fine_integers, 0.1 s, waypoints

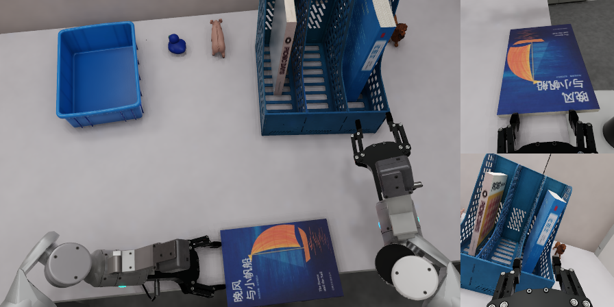R 509 -252 165, 100 -5 5, -7 -92 39, 43. L 332 49 14, -1 -86 -50, -100 2 -1, 70. Camera 207 40 750, 43 -6 -90, -13 -99 0
50868,-25236,16540,19368,3450,20074,4344,33191,4930,1400,15644,-16044,9079,6964

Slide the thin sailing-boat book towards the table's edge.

38740,-21421,14479,16929,7562,17844,4376,31429,-3454,1464,16619,-15301,9644,6992
